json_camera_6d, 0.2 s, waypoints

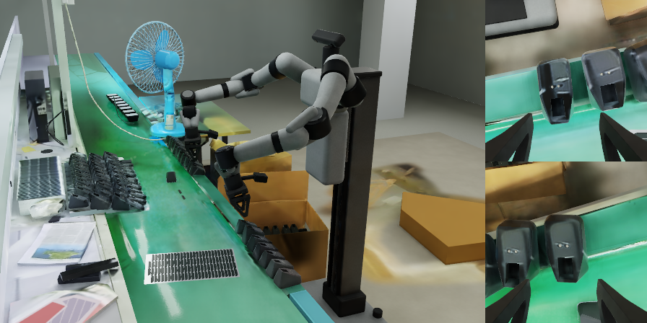R -205 -24 2211, 8 92 39, 7 38 -92, 51. L 2 163 1703, 30 90 31, 18 26 -95, 52. Camera 822, 0 -94 -34
{"right": {"position": [-0.205, -0.024, 2.211], "rotation": [0.994, -0.106, 0.036, 0.074, 0.382, -0.921], "gripper": 0.051}, "left": {"position": [0.002, 0.163, 1.703], "rotation": [0.938, -0.336, 0.082, 0.178, 0.265, -0.948], "gripper": 0.052}}

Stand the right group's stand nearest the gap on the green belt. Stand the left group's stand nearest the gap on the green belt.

{"right": {"position": [-0.207, 0.015, 2.221], "rotation": [0.990, -0.137, 0.034, 0.083, 0.374, -0.924], "gripper": 0.051}, "left": {"position": [0.000, 0.195, 1.725], "rotation": [0.887, -0.445, 0.125, 0.248, 0.229, -0.941], "gripper": 0.051}}
